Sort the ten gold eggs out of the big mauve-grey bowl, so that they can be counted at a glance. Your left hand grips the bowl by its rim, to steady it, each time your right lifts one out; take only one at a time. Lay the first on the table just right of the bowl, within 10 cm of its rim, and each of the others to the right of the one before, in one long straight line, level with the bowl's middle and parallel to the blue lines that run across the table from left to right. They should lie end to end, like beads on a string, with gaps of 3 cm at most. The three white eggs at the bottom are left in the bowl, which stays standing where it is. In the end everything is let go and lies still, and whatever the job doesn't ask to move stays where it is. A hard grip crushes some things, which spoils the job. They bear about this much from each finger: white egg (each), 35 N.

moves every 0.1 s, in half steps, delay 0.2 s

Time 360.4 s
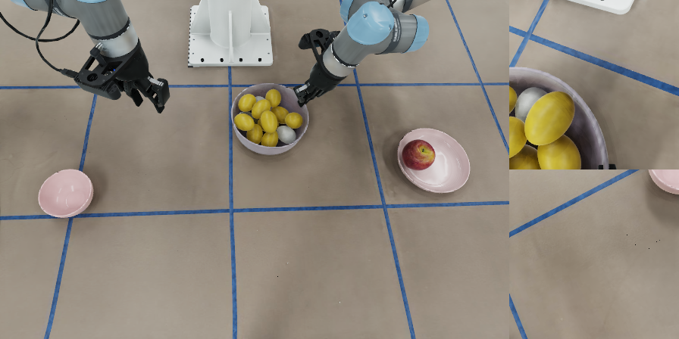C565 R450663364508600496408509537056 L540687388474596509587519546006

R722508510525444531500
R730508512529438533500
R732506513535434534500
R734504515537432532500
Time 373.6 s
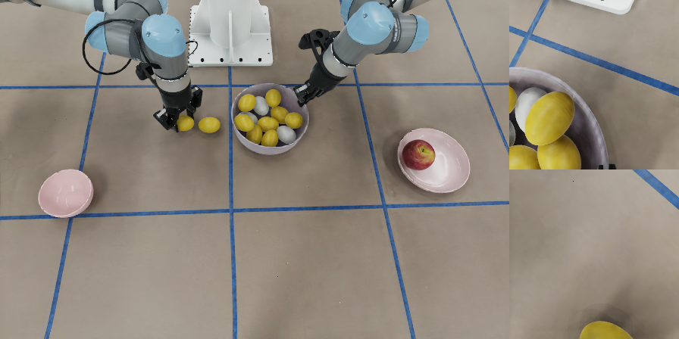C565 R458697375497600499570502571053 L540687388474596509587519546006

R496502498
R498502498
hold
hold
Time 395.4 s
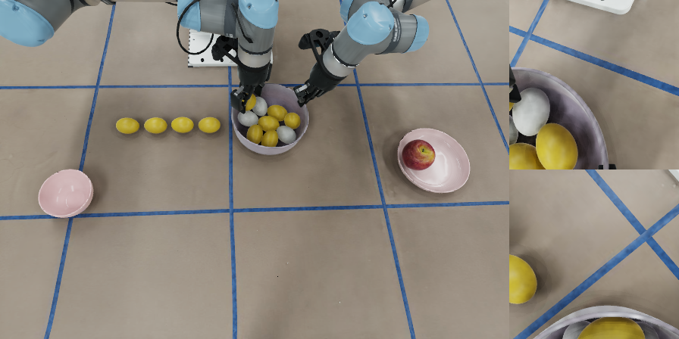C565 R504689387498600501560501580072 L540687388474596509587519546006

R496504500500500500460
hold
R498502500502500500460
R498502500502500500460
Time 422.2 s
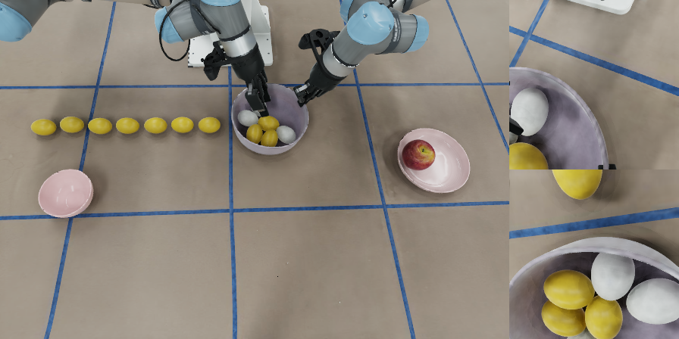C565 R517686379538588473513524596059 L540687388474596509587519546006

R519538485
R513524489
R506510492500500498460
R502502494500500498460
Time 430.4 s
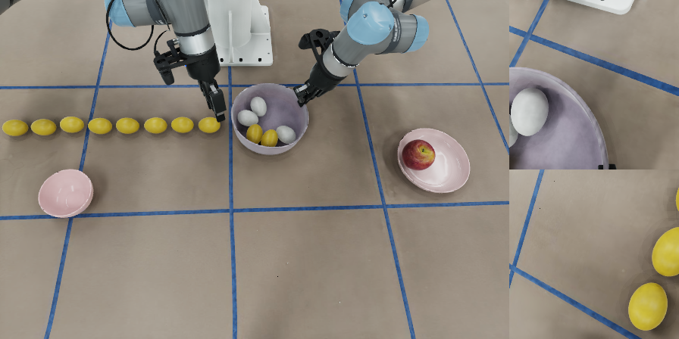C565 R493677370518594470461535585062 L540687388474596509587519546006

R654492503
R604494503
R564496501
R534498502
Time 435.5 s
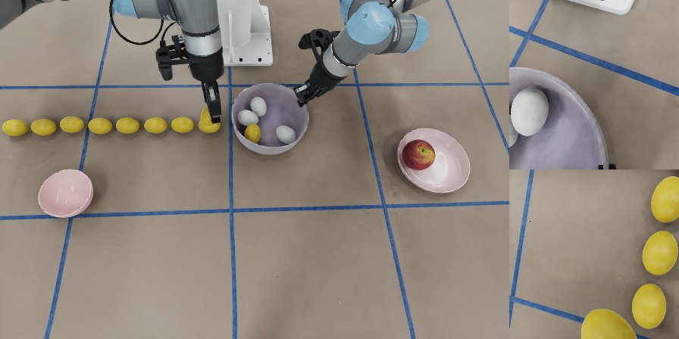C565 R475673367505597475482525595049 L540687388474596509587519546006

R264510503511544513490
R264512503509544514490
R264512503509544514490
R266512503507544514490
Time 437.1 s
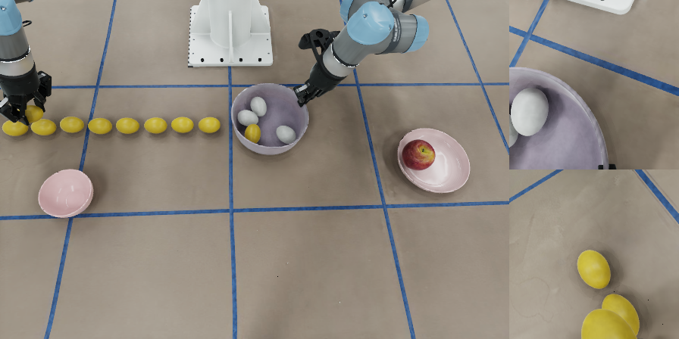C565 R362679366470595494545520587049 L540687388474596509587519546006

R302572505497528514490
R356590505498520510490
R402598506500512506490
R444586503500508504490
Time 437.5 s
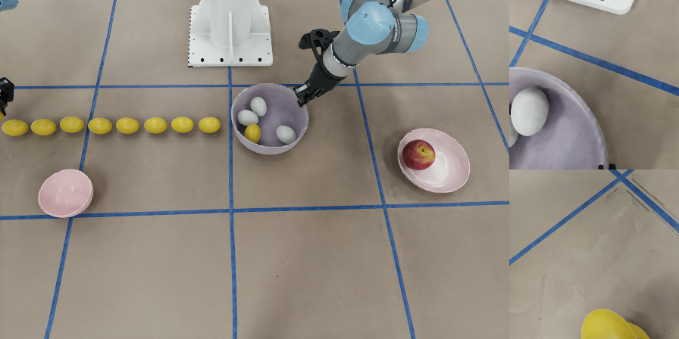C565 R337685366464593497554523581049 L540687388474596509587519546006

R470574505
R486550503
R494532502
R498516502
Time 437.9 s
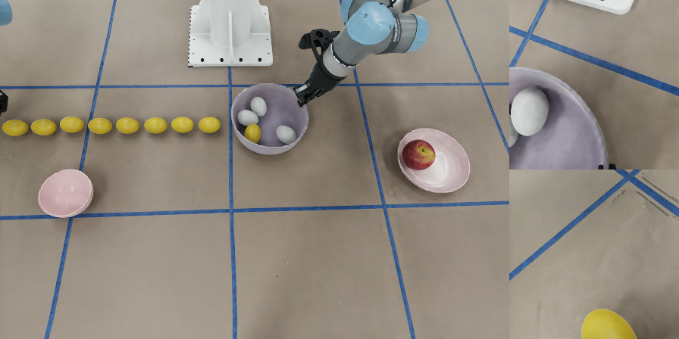C565 R330695367462593499557524579049 L540687388474596509587519546006

R500508500
R500504500
hold
hold
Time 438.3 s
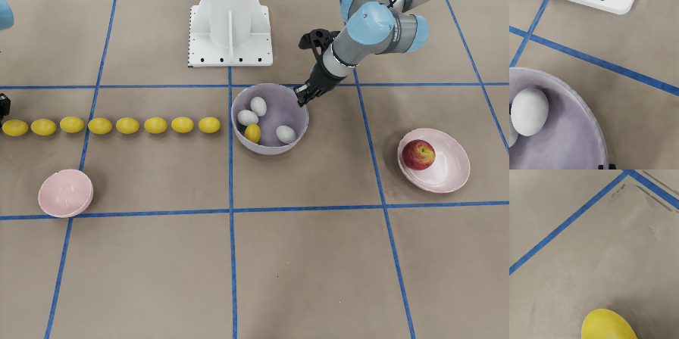C565 R330697367462593499557524579049 L540687388474596509587519546006

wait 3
R500500500500500500514
R500500500500500500510
R500498500500500500510
R500498500500500500510
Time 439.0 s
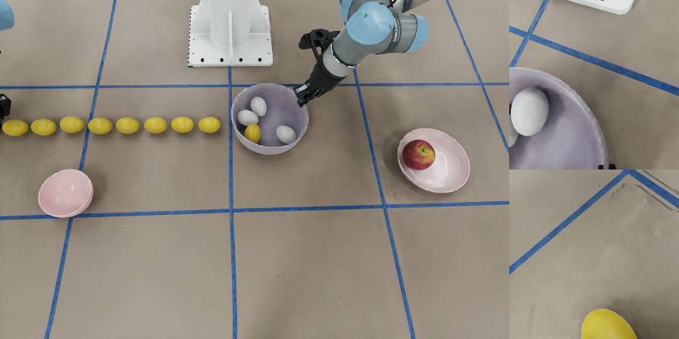C565 R330698367462593499557524579049 L540687388474596509587519546006

R510476500500500500510
R520454501
R558422501504492500500
R590400502506486498500
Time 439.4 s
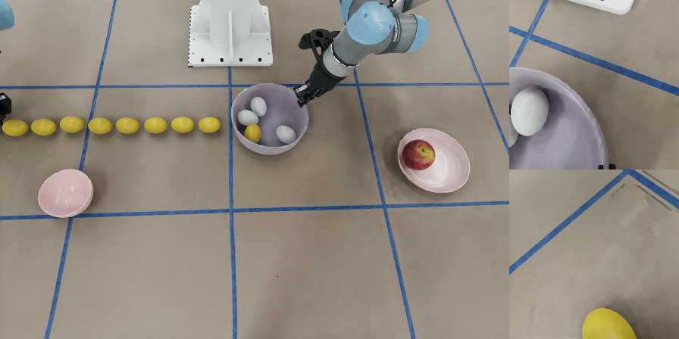C565 R331696367462593499557524579059 L540687388474596509587519546006

R636408502512474497500
R674424500516466495500
R698446499520458495500
R714464500522452495500
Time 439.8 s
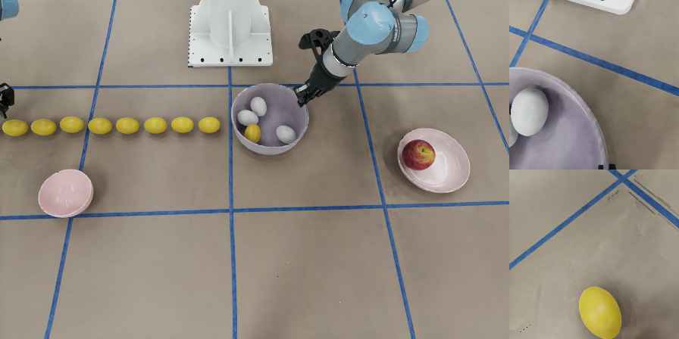C565 R342686367463593499551521583059 L540687388474596509587519546006

R722476500524448493500
R726482500526444493500
R728486500528440491500
R730486500528438491500
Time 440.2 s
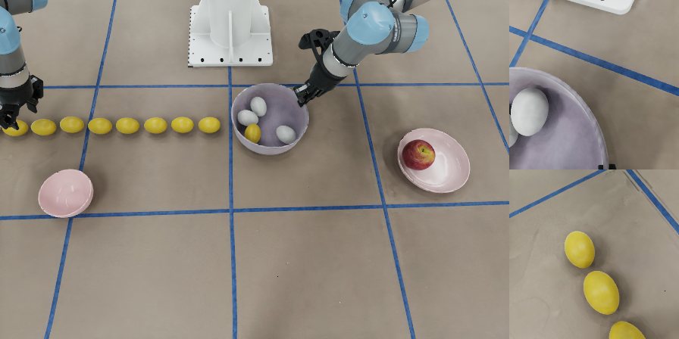C565 R368682366465594500534512593059 L540687388474596509587519546006

R728488500528436491500
R728488500528434491500
R728488500529432489500
R728488500529430489500
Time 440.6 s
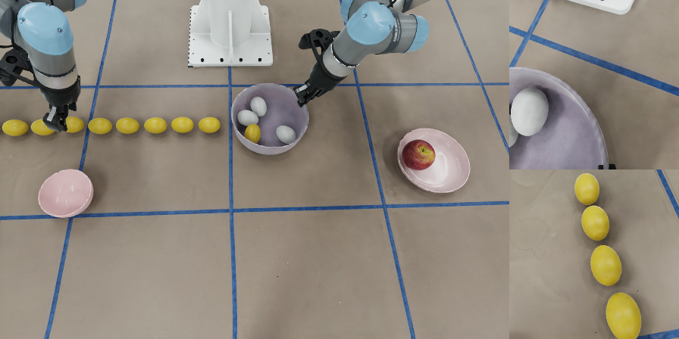C565 R396680366468595503508500600059 L540687388474596509587519546006

R728488500529430489500
R728488500529430489500
R730488500527430487500
R730488500527432487500
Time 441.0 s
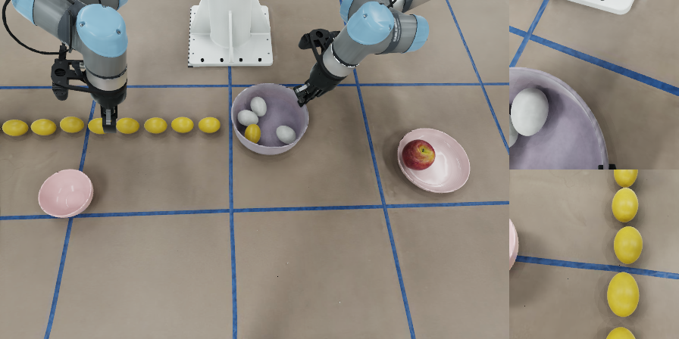C565 R423679366471596505479488597059 L540687388474596509587519546006

R730488500525432487500
R730488500525434487500
R728488500523436487500
R728488500523438487500
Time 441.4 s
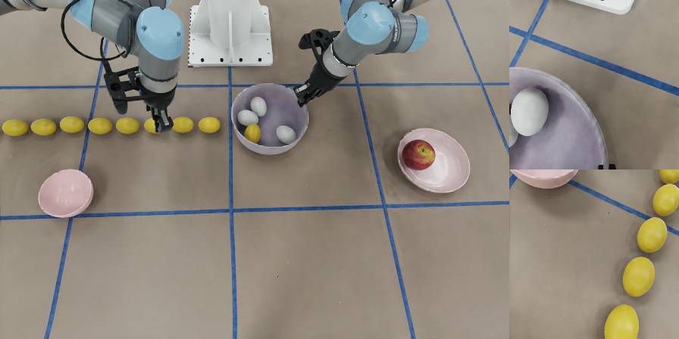C565 R451678365474596508452480585059 L540687388474596509587519546006

R730488500521442487500
R730488500519444487500
R726488500517448489500
R720488502514452491500
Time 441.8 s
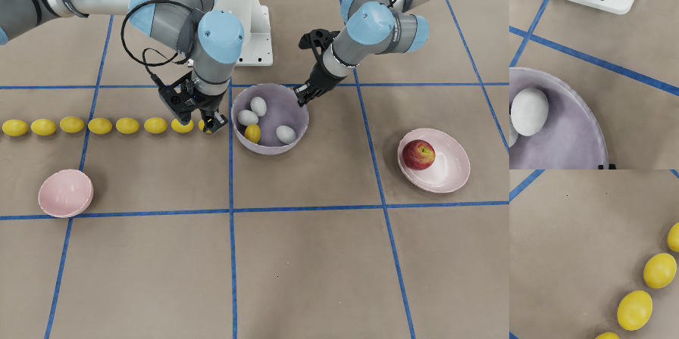C565 R478677365477597511431476568059 L540687388474596509587519546006

R684488502510464492500
R652490501508474494500
R602492503506484496500
R562496501504492498500
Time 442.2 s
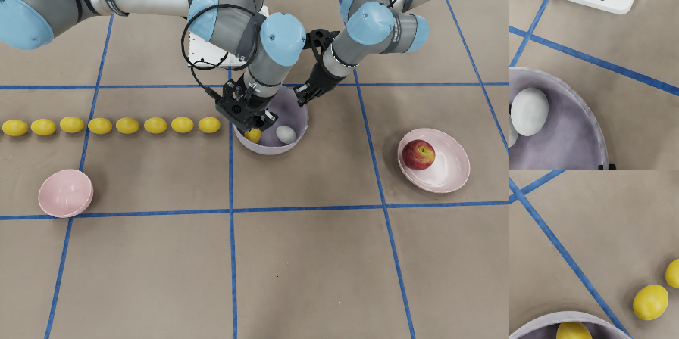C565 R503675365479597512419476553059 L540687388474596509587519546006

R534498502
R518500501
R510500502
R506500502
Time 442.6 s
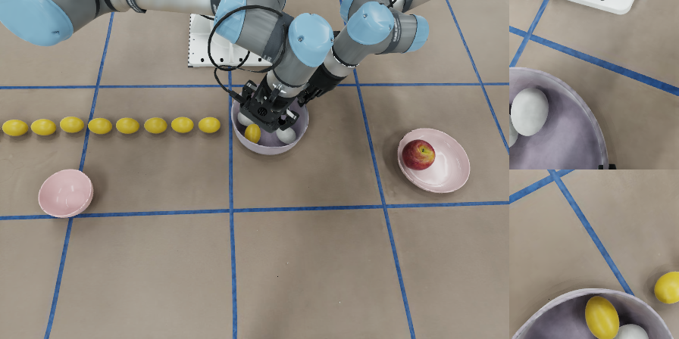C565 R510675365479597513417476550059 L540687388474596509587519546006

hold
hold
hold
hold
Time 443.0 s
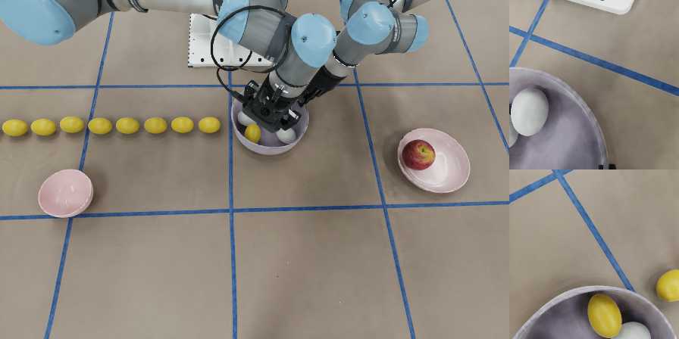C565 R511675365479597513417476550059 L540687388474596509587519546006

hold
R492524502
R486550503502502498500
R478584507
R469612511
R471608513
R475598511
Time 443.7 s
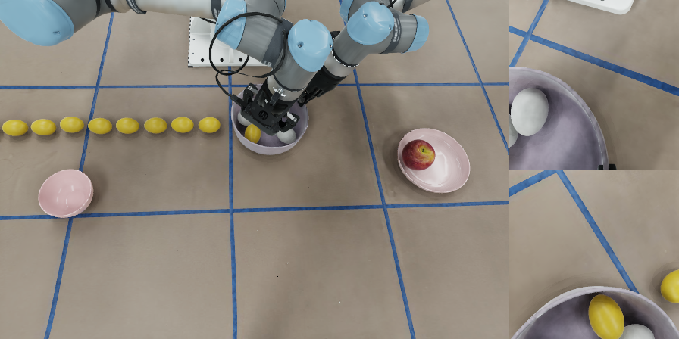C565 R510681366480597513417476550059 L540687388474596509587519546006

R479580511
R482568507
R486548505
R488534503
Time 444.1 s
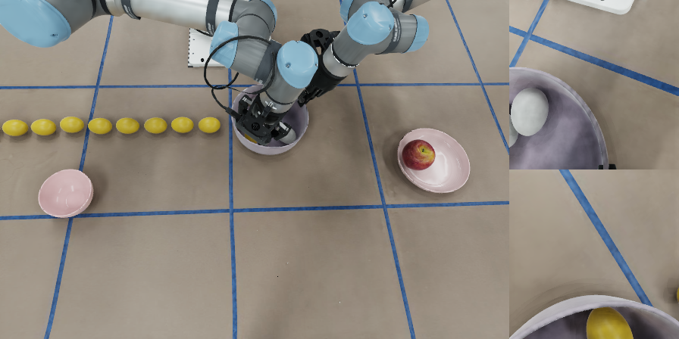C565 R507693367481597514417476550059 L540687388474596509587519546006

R492520502500500500460
R494510500500500500460
R494504500500500500460
R494504500
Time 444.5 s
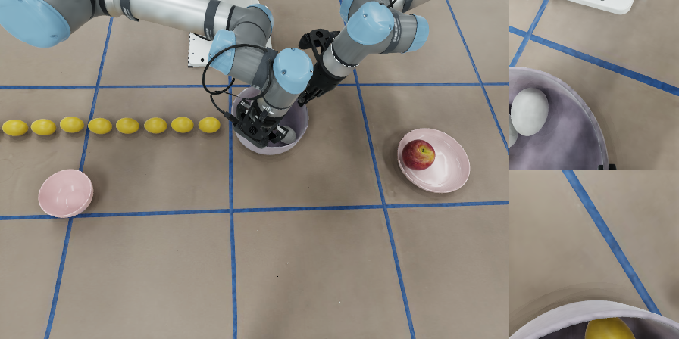C565 R507696368481597514417476550053 L540687388474596509587519546006

R494502500500502500460
R496502500500502500460
R496502498500502500460
hold
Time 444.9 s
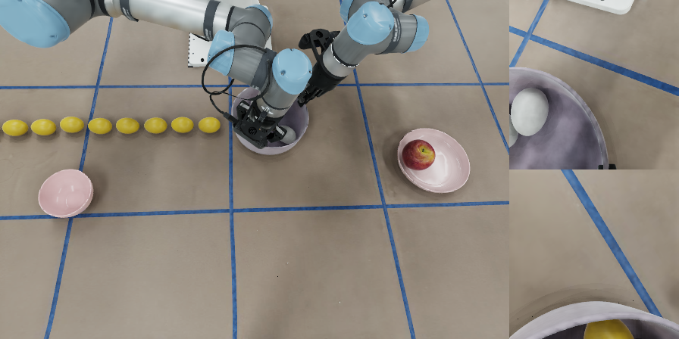C565 R507696368481597514417476550046 L540687388474596509587519546006

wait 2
R498480496
R500458496
R502408492
R504364490498504500490
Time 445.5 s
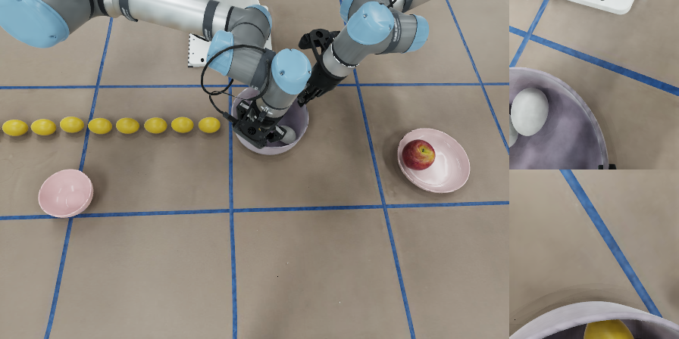C565 R506695368481597514417476551046 L540687388474596509587519546006

R456358490496510500490
R404364490494518500490
R348402493492526500490
R306440495490532502490
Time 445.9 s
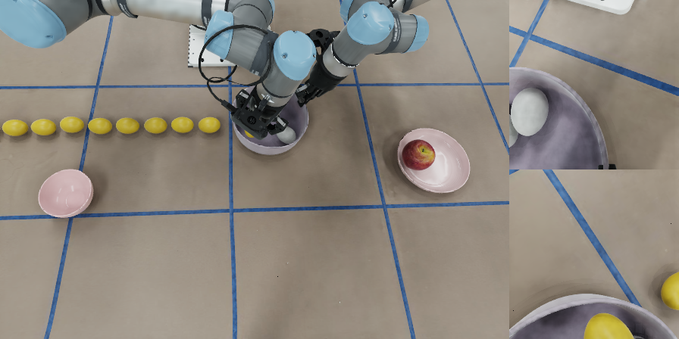C565 R504680367481597514418477553046 L540687388474596509587519546006

R284466498490538502490
R272482500488540499490
R266492499488544499490
R264496499488546499490
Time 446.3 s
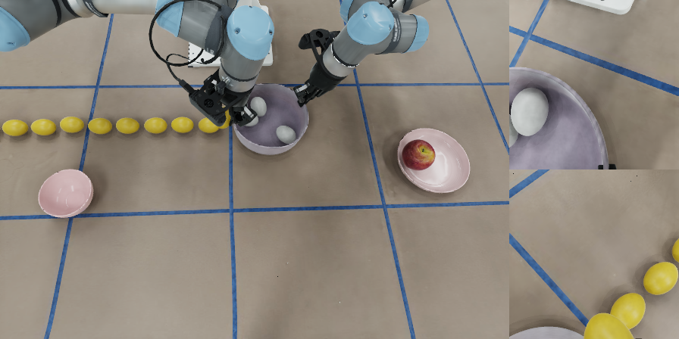C565 R478674366483598512428479566046 L540687388474596509587519546006

R264500499488548499490
R264502499488548499490
R266504501488550497490
R266506501488552497490
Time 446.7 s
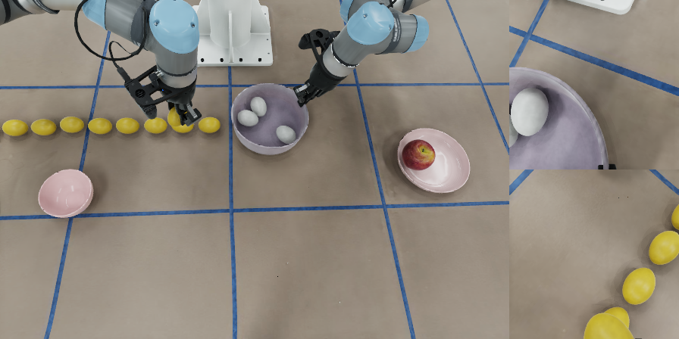C565 R452674366485598511440482578046 L540687388474596509587519546006

R266508501488552497490
R266508501488554497490
R266508501488554497490
R266508501488554495490
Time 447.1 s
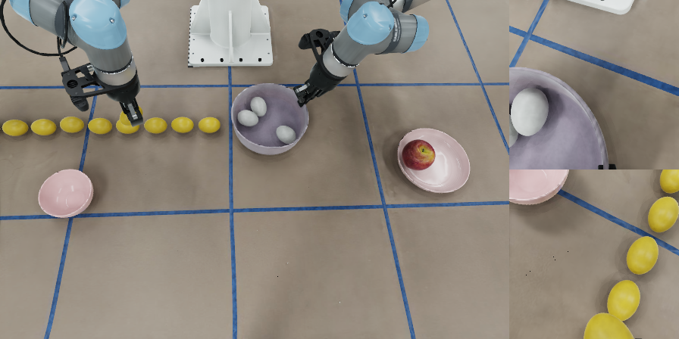C565 R424675367488599509459487590046 L540687388474596509587519546006

R266508501488554495490
R266508501488554495490
R266508501490554496490
R266508501490552496490
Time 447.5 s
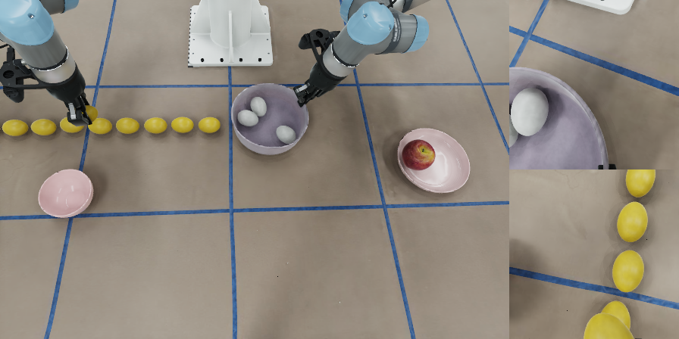C565 R396677367491599506480492598046 L540687388474596509587519546006

R266510501492552496490
R264512501492550496490
R264512501492548496490
R262512501492548496490
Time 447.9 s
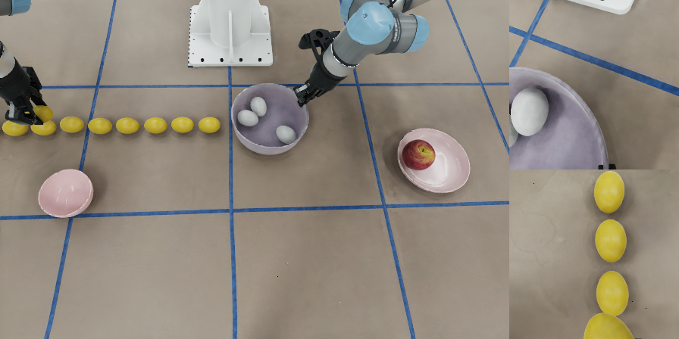C565 R368678367495600504502496600046 L540687388474596509587519546006

R262512503494544496490
R262514503494542496490
R272536504496540496490
R280558504496536496490
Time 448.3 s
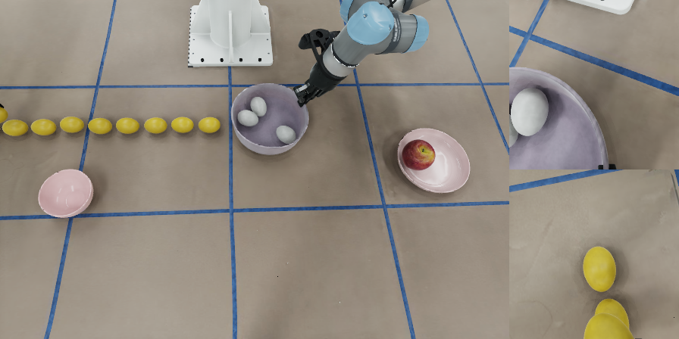C565 R339679366497600502521499598046 L540687388474596509587519546006

R334584502496528496490
R382604503498520496490
R430596503498512498490
R464582500498506498490
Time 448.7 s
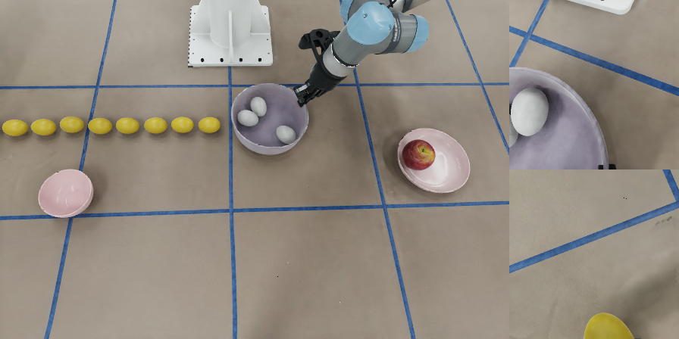C565 R315687367499600501534499594046 L540687388474596509587519546006

R484556499
R492536498
R496520498
R498510498
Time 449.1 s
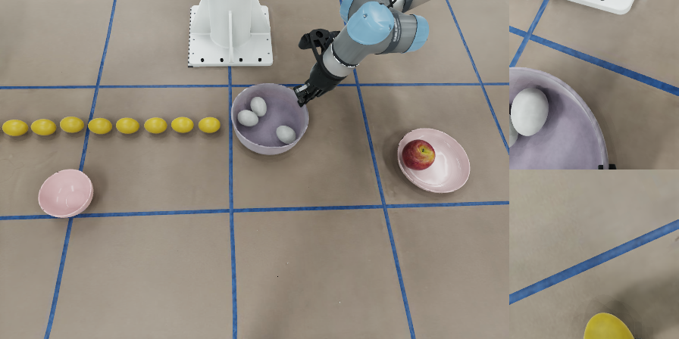C565 R311696367500600500537500593046 L540687388474596509587519546006

R500506498
R500504498
hold
hold
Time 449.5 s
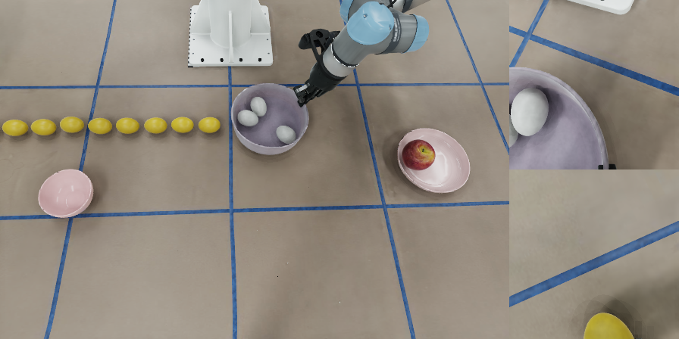C565 R311697367500600500537500593046 L540687388474596509587519546006

R500500498500500500514 L500500500500500500514
R500500498500500500509 L500502500500500500514
R500498500500500500509 L500500500500500500514
R500496500500500500509 L500500500500500500514
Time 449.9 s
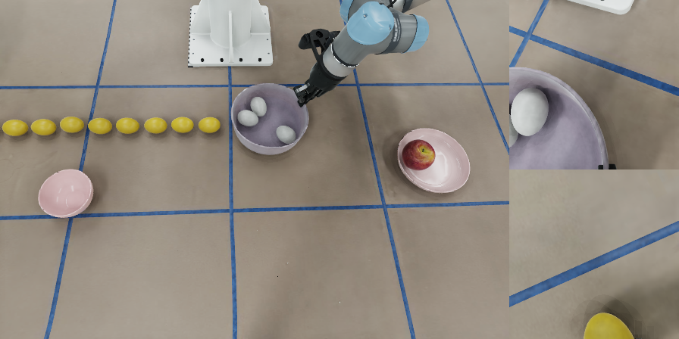C565 R311697367500600500537500593046 L540687388474596509587519546006

R500480500502500500509 L506478498500500500511
R500464500 L512456497
R500428500 L526410491
R498396502 L541372488
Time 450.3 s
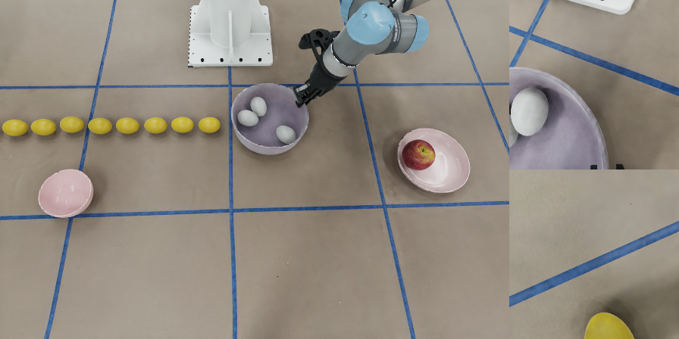C565 R311696367500600500537500593055 L540686388474596509587519546020

R484366501 L577356489498500492500
R470346503 L610350493495500486500
R446350502 L640364498493500480500
R428360501 L660380503493500478500
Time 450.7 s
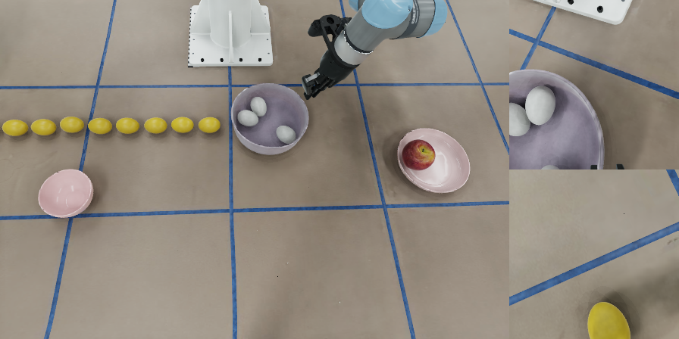C565 R310684366500600501537499593055 L547672386475597509587518545020

R428388501 L644406507493500480500
R436412501 L624426508495500484500
R456442502 L584452506496500490500
R472464503 L552470504498500494500
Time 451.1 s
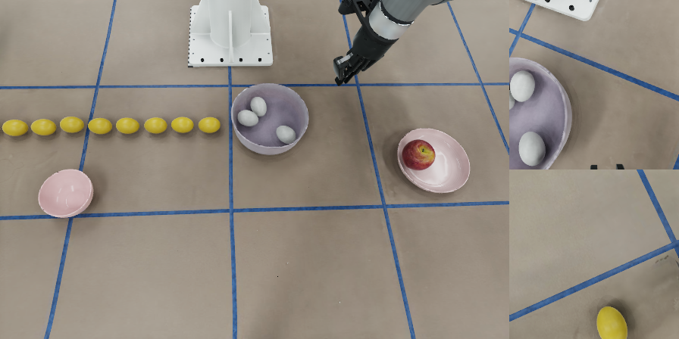C565 R301668366500600501537499593055 L564658386484599506589512545020

R486480501 L528484501
R494490502 L514490501
R498494500 L506494502
L504496502
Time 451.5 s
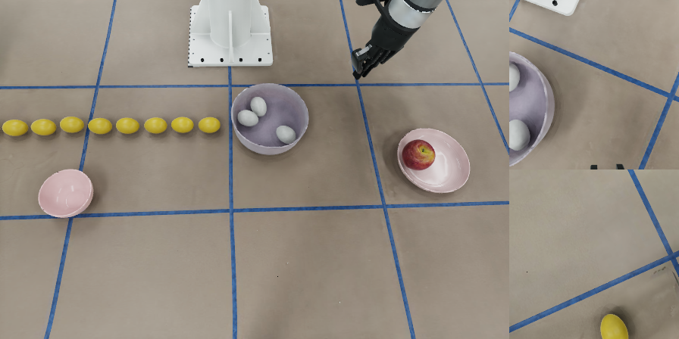C565 R298664366500600501537499593055 L570655387487599505589510545020

hold
hold
hold
hold
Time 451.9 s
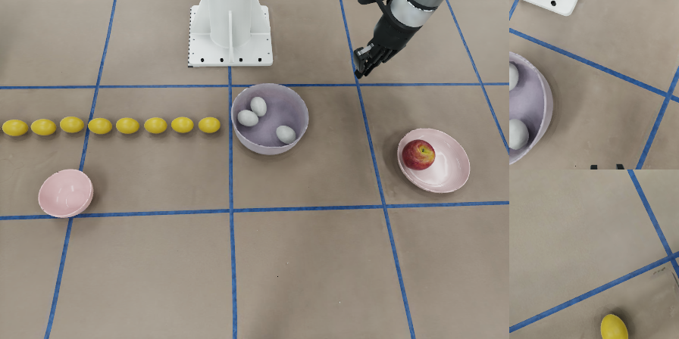C565 R298663366500600501537499593055 L571654387487599505589510545020

hold
hold
hold
hold
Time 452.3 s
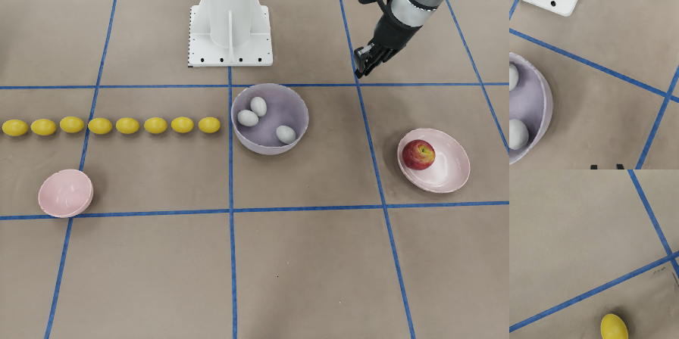C565 R298663366500600501537499593055 L571654387487599505589510545020

hold
hold
hold
hold
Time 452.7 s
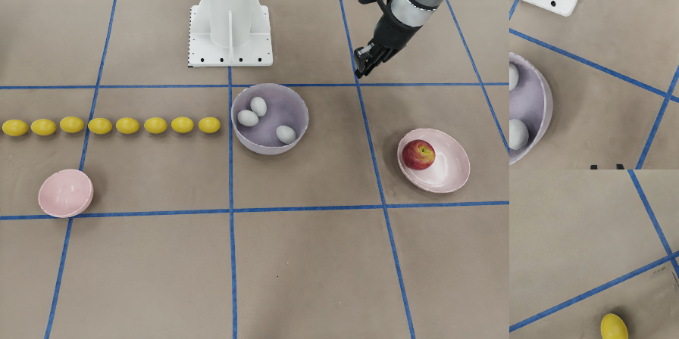C565 R298663366500600501537499593055 L571654387487599505589510545020

hold
hold
hold
hold
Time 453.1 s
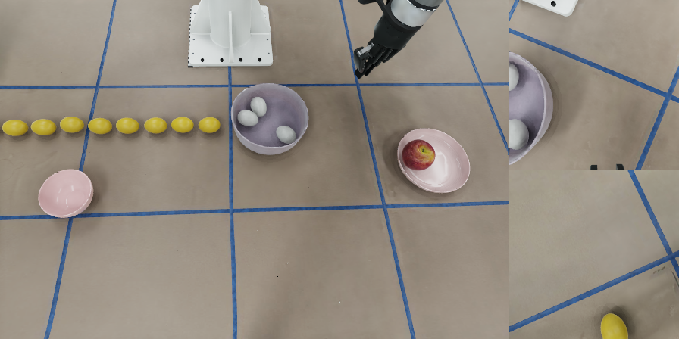C565 R298663366500600501537499593055 L571654387487599505589510545020

done
